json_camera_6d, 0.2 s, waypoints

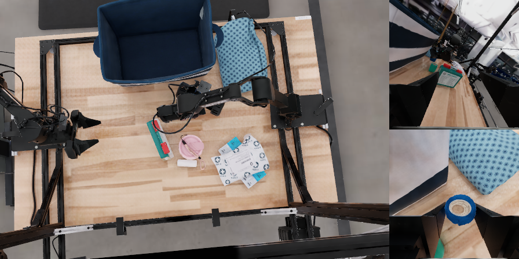R 37 -139 1465, 24 -40 88, 90 42 -6, 47. L -334 8 1294, 99 -11 1, 9 74 -67, 80. Camera 1479, 0 -18 -98
{"right": {"position": [0.037, -0.139, 1.465], "rotation": [0.349, -0.812, -0.469, 0.905, 0.422, -0.057], "gripper": 0.047}, "left": {"position": [-0.334, 0.008, 1.294], "rotation": [-0.064, -0.668, -0.741, 0.085, 0.736, -0.671], "gripper": 0.080}}

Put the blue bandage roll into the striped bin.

{"right": {"position": [0.005, -0.098, 1.376], "rotation": [0.340, -0.908, -0.245, 0.940, 0.324, 0.104], "gripper": 0.003}, "left": {"position": [-0.334, 0.008, 1.294], "rotation": [-0.065, -0.668, -0.741, 0.086, 0.736, -0.671], "gripper": 0.080}}
